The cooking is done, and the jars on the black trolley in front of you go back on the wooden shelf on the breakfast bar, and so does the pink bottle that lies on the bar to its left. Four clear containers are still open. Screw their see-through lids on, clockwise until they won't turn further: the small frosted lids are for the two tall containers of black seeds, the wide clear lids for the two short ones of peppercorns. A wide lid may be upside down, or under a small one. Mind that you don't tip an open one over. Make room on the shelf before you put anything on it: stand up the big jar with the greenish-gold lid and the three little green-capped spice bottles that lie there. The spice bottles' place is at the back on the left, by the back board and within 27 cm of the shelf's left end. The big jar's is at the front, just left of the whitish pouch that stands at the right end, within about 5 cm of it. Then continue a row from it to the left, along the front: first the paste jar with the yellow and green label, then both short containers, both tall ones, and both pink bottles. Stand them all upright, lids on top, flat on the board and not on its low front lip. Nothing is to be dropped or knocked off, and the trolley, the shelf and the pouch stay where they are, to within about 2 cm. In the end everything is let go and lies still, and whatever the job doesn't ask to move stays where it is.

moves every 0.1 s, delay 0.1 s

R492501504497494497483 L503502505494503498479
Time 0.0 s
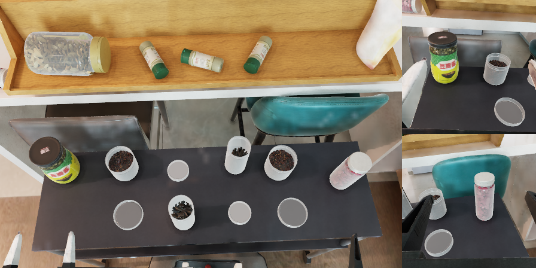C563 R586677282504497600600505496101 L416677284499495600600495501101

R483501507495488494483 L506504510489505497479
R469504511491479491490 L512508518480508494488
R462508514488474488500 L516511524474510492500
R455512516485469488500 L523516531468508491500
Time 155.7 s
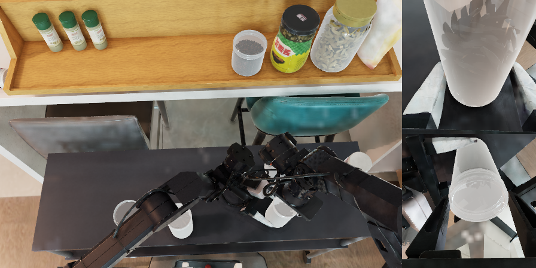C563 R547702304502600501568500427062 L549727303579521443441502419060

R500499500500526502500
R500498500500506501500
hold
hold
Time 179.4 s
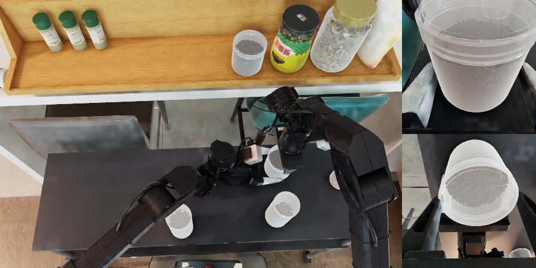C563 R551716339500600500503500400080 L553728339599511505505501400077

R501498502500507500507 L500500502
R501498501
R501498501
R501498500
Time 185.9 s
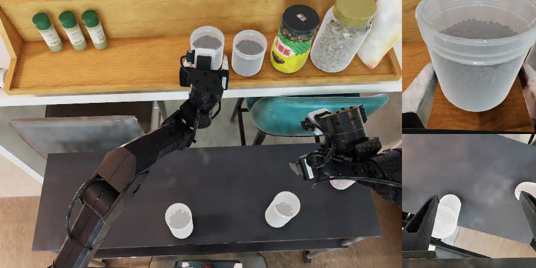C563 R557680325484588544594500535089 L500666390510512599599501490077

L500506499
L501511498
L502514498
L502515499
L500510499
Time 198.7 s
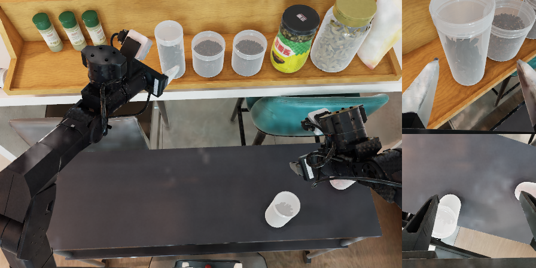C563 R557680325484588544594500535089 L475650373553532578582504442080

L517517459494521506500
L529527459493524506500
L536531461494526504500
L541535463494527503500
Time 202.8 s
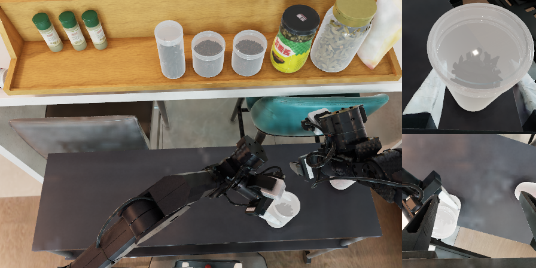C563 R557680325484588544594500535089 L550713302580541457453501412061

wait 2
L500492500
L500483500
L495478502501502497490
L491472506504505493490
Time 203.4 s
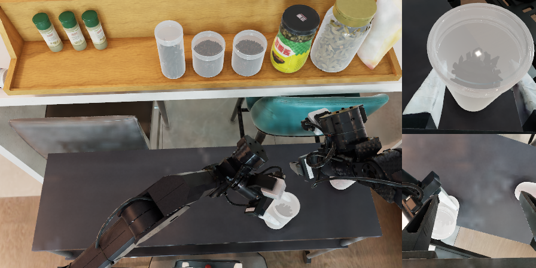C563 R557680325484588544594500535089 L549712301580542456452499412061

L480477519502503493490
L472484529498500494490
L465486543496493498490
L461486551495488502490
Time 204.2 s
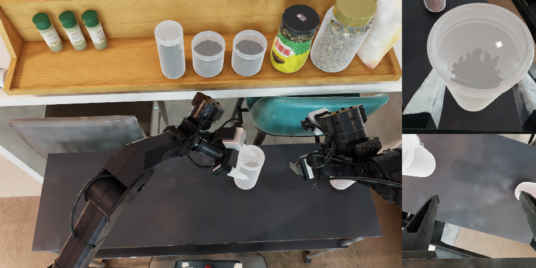C563 R557680325484588544594500535089 L528698329587540472473493404061

L467446541504475505490
L465444537503476504490
L461444532502477503490
L458444528502478502490
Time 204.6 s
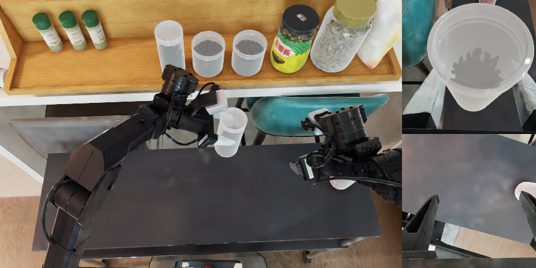C563 R557680325484588544594500535089 L515680346587549504508493401061

L453446523501481501490
L450448519500483500490
L446452517500486499490
L444454514500488498490
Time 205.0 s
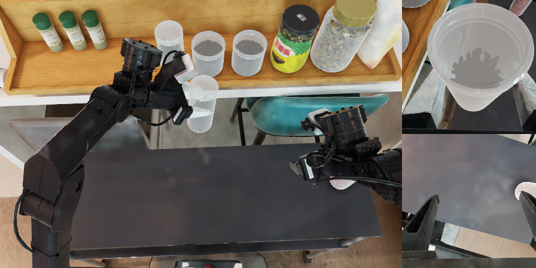C563 R557680325484588544594500535089 L497662355582551524533491406061

L441459515501490497490
L440462516502492497490
L442469525504489497490
L445475533506487498490
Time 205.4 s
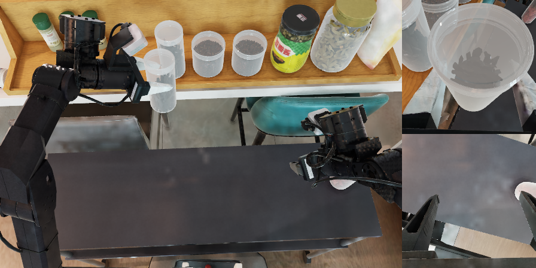C563 R557680325484588544594500535089 L475648362580548535545490411061

L458488540507484499490
L469496546508480500490
L486505543507478501490
L500512536506477501490
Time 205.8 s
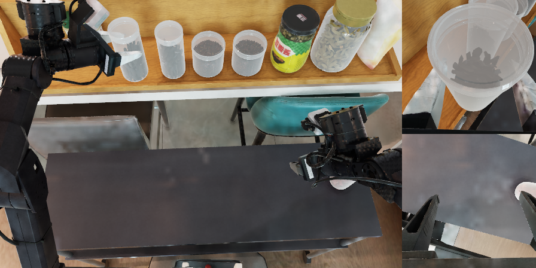C563 R557680325484588544594500535089 L458643379568543559567496426061

L506519519503486501490
L507519504502495501490
L502508499
hold
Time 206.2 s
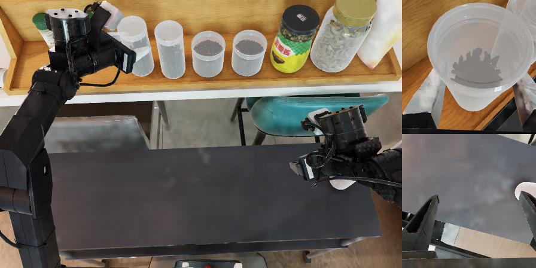C563 R557680325484588544594500535089 L461652387557542571578499438061

L499493499
L499493500
L499495500
L499496500
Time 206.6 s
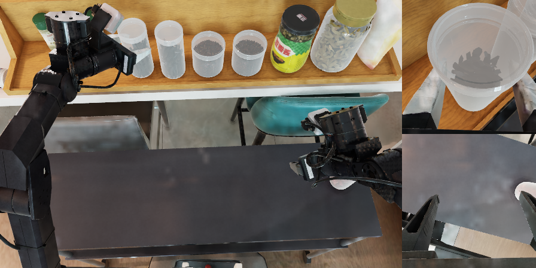C563 R557680325484588544594500535089 L460652386556542571579499438061

L499497500
hold
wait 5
L500504500
L500508500500499499490
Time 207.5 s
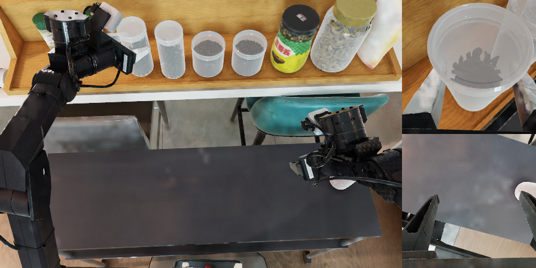C563 R557680325484588544594500535089 L460651386556541572579500438061

L499511500
L499512499
L500507500
L500502500
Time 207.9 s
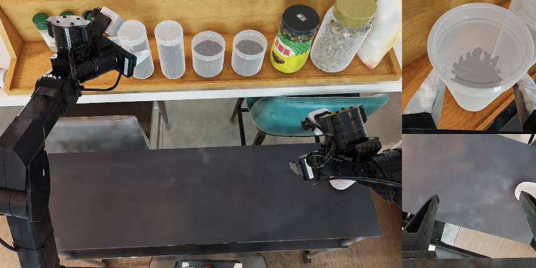C563 R557680325484588544594500535089 L460654387556541572579499439061

L500501500501500500514
L500501500501500500513
L500501499500500500510
L500504499
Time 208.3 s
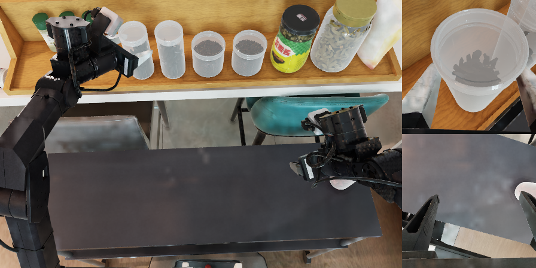C563 R557680325484588544594500535089 L460653387556539573579500439072

L500504500
L500503500
L500502500
hold
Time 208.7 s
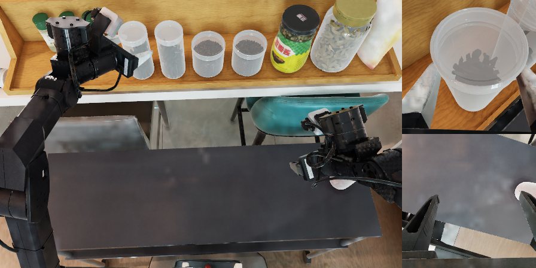C563 R557680325484588544594500535089 L460653386556539573579500439072

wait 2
R510504501499507500495 L496497494
R519508501498514500495 L491494488
R533515501496524500500 L486489482
R542519502495530500500 L484484479
R549521501495535499500 L486486481
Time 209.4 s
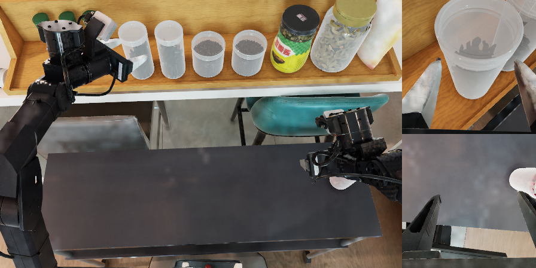C563 R566683325495590543599501510084 L456652382556540573580499439072

R552523501495538498500 L489489484
R548522500497535499500 L494494491
R543520501498532500500 L498497496
R530517502499524501500
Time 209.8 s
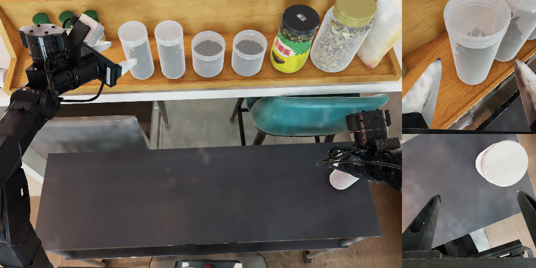C563 R585691325516592537592500460084 L453649377555540573580500440072

R521516504499517502500
R510511502499508501500
R504505500
hold
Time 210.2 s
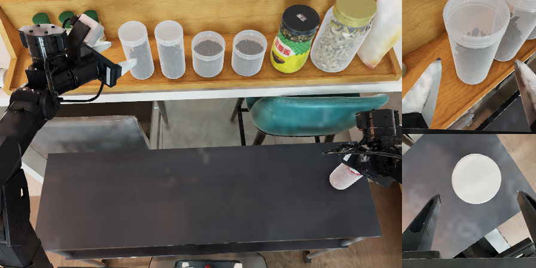C563 R593696326522592532582501442084 L453649377556540573580500439072

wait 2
R502511503
R504520507
R506526507
R506526507
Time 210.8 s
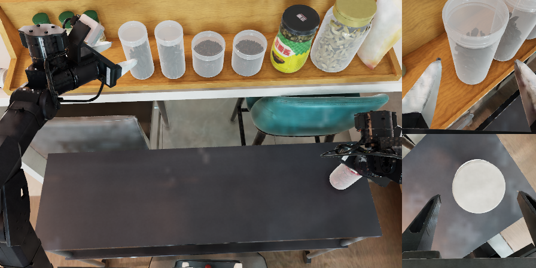C563 R594700328522592533581501442084 L453649377556540573579500439072

R505523505
R504520504
R502512502498500500460
R501505501499500500460
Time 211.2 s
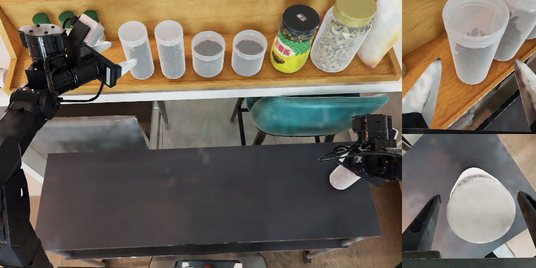C563 R595707330522592532581501442078 L453649377556540573579500439072

R500501500500500500460
R500500500500500500460
R500499500500500500460
R500499500500500500460
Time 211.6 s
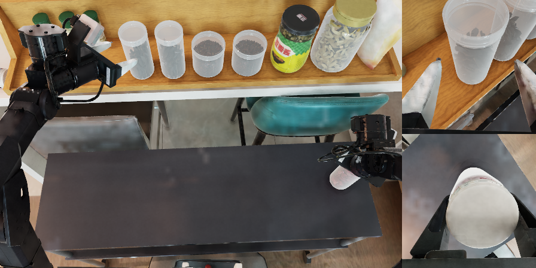C563 R595708330522592531581500442057 L453649377556540573579500439072

hold
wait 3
R500492500 L499505490497506501511
R500483500 L498510479495512502511
R495477504503496502490 L499519467492518501506
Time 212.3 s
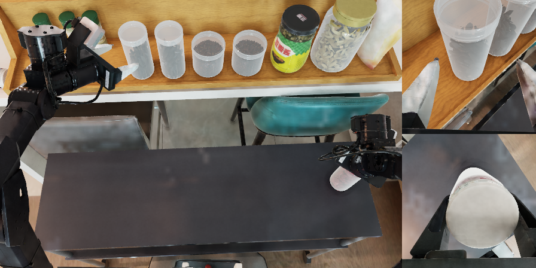C563 R595707329522593529581499442057 L453651374560542568575499434079

R489475506507492504490 L503524459490523500500
R477480508508489506490 L515531461491523498500
R466485510508486508490 L526533467493521497500
R451490513509482509490 L541536476499520499500
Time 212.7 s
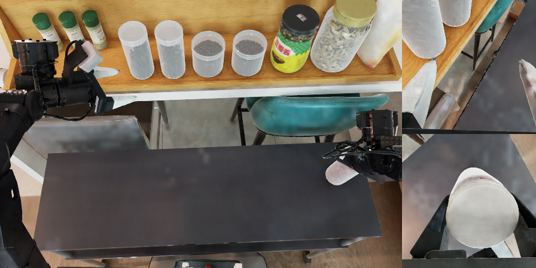C563 R590701331512592537587508451057 L456659359578546542551493414082

R443493515510480509490 L553536481503519500500
R437493513510479510490 L560533483510518504500
R437492512510480510490 L561530483515516507500
R437490510510480509490 L556525481517515508500
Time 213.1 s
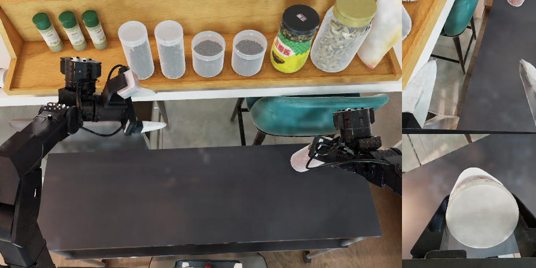C563 R568697338488586549594526477057 L476671351585546526528503404082

R437488509510480509490 L551522480517515507500
R437485508511480509490 L538517484513511506500
R438483509511480509490 L527515488509508505500
R437481509512480510490 L514509494504504502500
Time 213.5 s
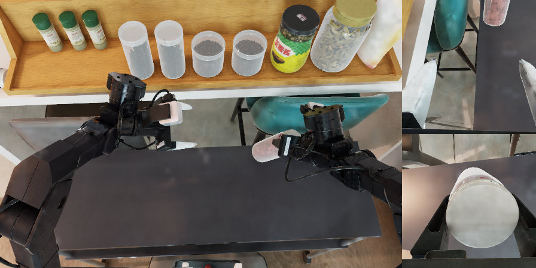C563 R544693341464576554592538507057 L493678344585548521509526404082

R437482508512481510490 L505505498
R443484506511483508490 L501503500
R449485505510484507490 L501502500
R461488505508488506490 L500502500
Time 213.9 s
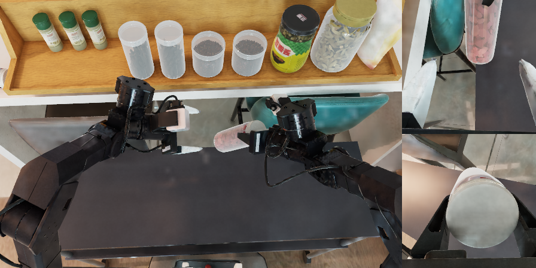C563 R521687344442563553582545535057 L496679343585548520506529404082

R471491504506492505490 L500502500
R484495502503496502490
R492496501502498501490
R497496501
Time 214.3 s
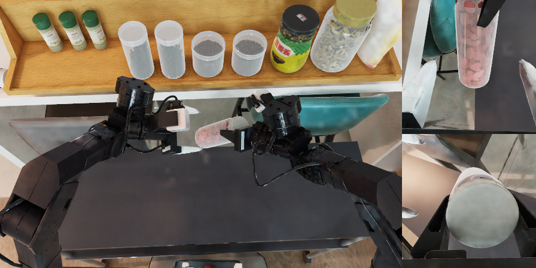C563 R512685346435557550576547545057 L496679343585548520507528404082

R498496501
R498496501
R498497501
R498497501
R499498500
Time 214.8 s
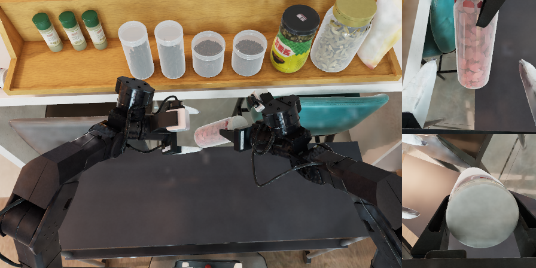C563 R512684346435556551576547546057 L496679343585548520507528404082

hold
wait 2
L509505502
L517509504
L527515505
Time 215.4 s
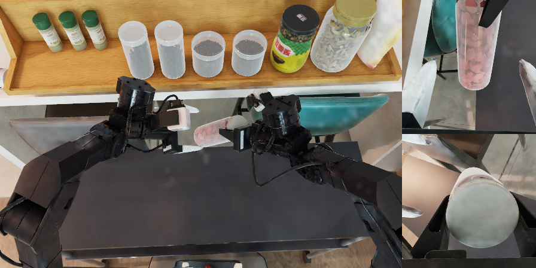C563 R512684346435556551576547546057 L497680344585548521508528404082

L531517507
L528515507
L522512505
L518509504
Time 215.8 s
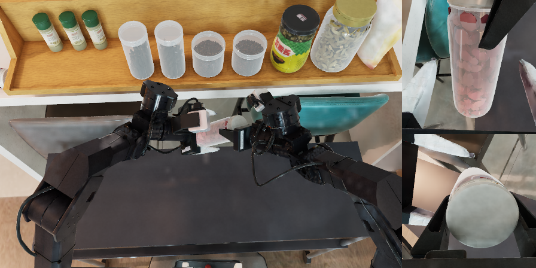C563 R512684346435556551576547546057 L507687346585549521508527404082

L516507504
L510503503501501500460
L505500501501501500460
L502498501501501500460
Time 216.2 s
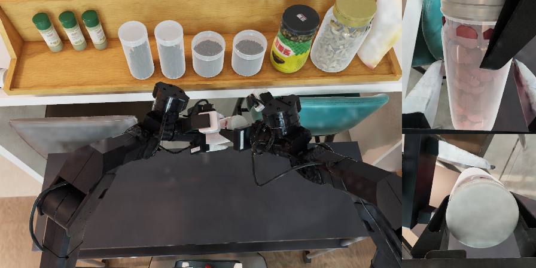C563 R512684346435556551576547546057 L511690347585549520507527404063

L501498500501500500460
L501497500501500500460
L501497500501501500460
hold
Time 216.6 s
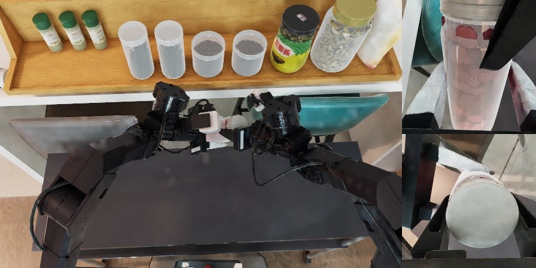C563 R512684346435556551576547546057 L512690347585549520507527404057

L501498500
hold
hold
R499501500500500500514
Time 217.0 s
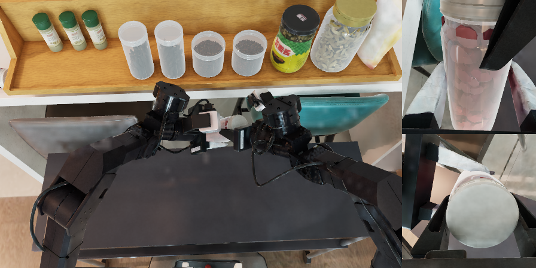C563 R512684346435556551576547546057 L512689347585549520507528404057

R500501500500500500513
R500500500500500500511
hold
hold
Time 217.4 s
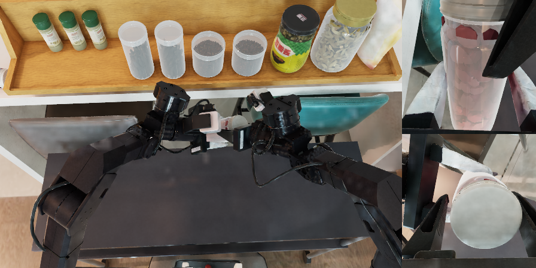C563 R511683346434555551575547547068 L512690347585549520506528404057

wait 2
R508495495
R516488489
R523481483 L492494504499497496490
R527477481501501499500 L484488507498494493490
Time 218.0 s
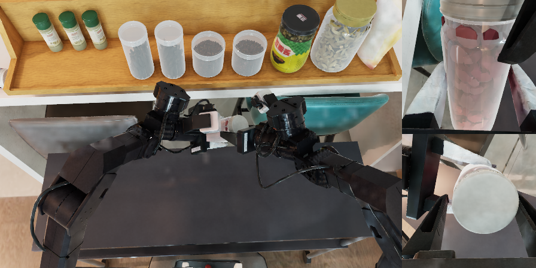C563 R514681343434556550575546547068 L512689347585548520507528404057

R535477475505502495500 L469479510497491488490
R542476472508504493500 L459474514496489484490
R553476471511507488500 L450469515496488482490
R559477472514509483500 L447468515495488481490
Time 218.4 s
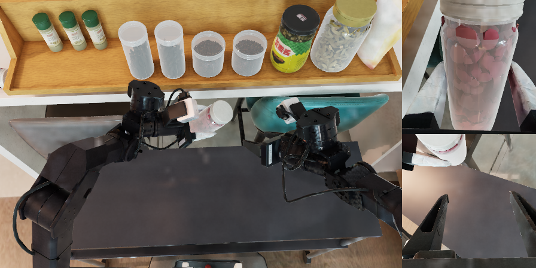C563 R528673334441558557581535547068 L501680351590533527522519404057

R556479473513510483500 L445467513494490480490
R552481475512509485500 L445467511494492480490
R539486481509507489500 L446466508494495482490
R529490486506506492500 L447465506494498483490
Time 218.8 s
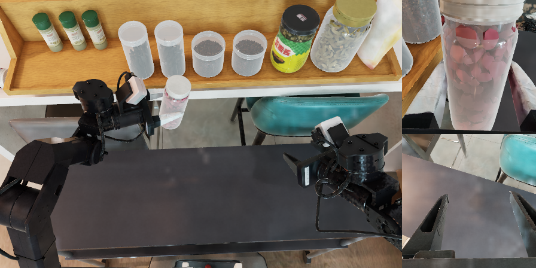C563 R549666324463559572591507541068 L481666357593511535536500407057

R514495493503503496500 L447463506496500486490
R505500497 L447463506497500489490
R502502499 L447465513500495492490
R502502500 L447467519503491495490
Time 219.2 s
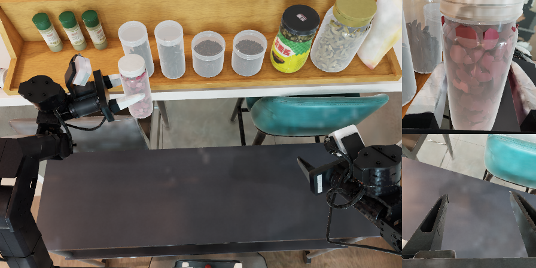C563 R554664321469558576593500538068 L461652359594496535534485407057

L451477528506486498490
L454485536508482500490
L467496541506478502490
L478504543505476503490
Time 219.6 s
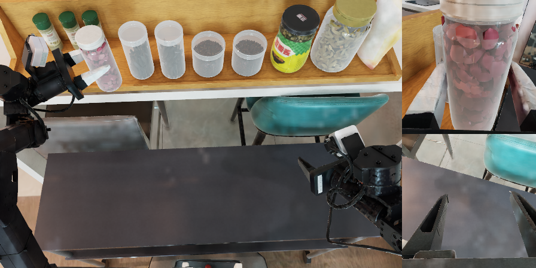C563 R554665321470558576593500537068 L443642371584489553552493415057

L493512535502476503490
L505515528501477502490
L510520514499487501490
L507524504498496501490
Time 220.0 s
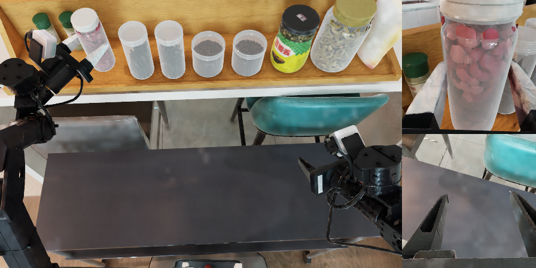C563 R555665321470558576593500537068 L439646385563489577577499436057

L501517501
L498509501
L498502500
hold
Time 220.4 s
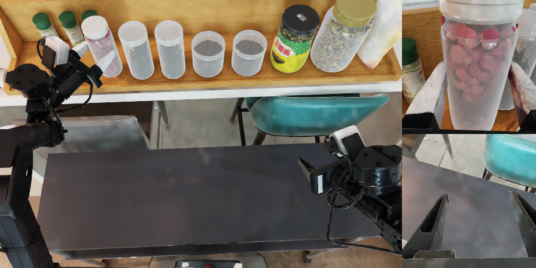C563 R555665321470558576593500537068 L441651385562491578578498437057

L498501501
L498501501
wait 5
L499506500
L498510500500499500490
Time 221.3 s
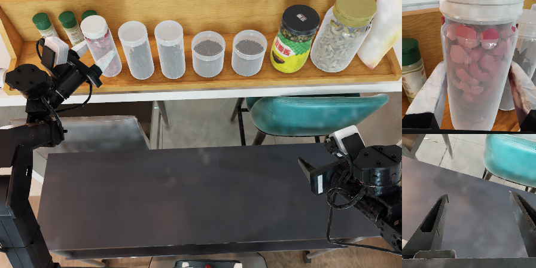C563 R555665321470558576593500537068 L441651385562490578578498438057

L498513500
L499512500500499500490
L499508500
L500503500
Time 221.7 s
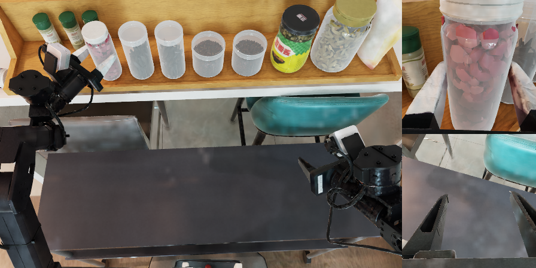C563 R555665321470558576593500537068 L440655385561490579579499439057

L500502500500500500514
L500501500499500499513
L500502500499500499510
L500503500
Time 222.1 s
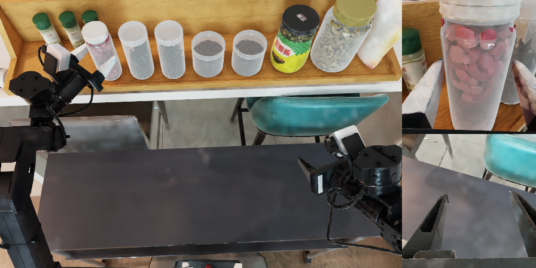C563 R555665321470558576593500537068 L440654385560489579579499439068

L500502500
hold
hold
hold
hold
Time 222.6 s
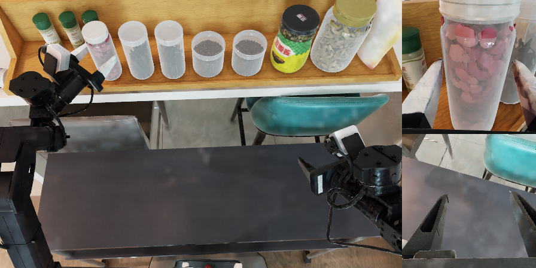C563 R555665321470558576593500537068 L440655385560489579579499439068

hold
L494502491
L487503482
L481502474
L479500471
L473500480499502501516
